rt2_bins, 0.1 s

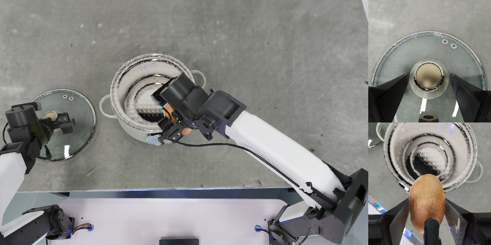R 257 -20 196, 30 28 -91, 69 -73 0, 53. L 302 359 54, 62 12 -78, 20 -98 1, 66. Camera -12 -36 913, 34 0 -94, 1 -100 0

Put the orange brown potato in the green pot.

0 137 134 127 128 128 128 219 128 128 128 128 128 128 62
